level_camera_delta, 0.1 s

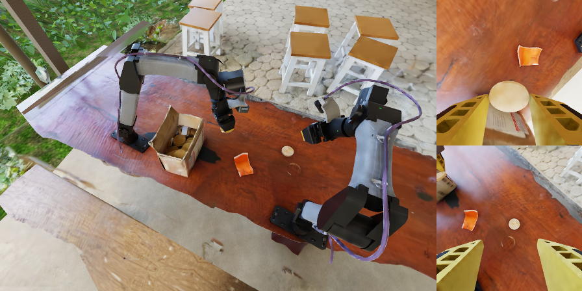R 328 541 437, -28 78 56, 90 2 43, 71. L 33 620 518, 25 95 -19, 28 -25 -93, 50. Camera 781, 0 83 56, 100 0 0

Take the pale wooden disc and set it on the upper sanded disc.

R476499505510483502499 L542486490484485489497
